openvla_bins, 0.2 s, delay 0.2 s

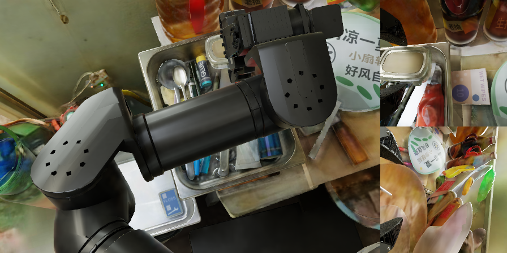R 678 -125 542, -50 -46 74, 80 -57 19, 92. L 73 -149 703, -9 -10 99, 19 97 12, 67. Camera 757, 1 -28 -96

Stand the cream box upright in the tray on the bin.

128 128 128 128 128 128 255 120 132 126 128 128 128 125
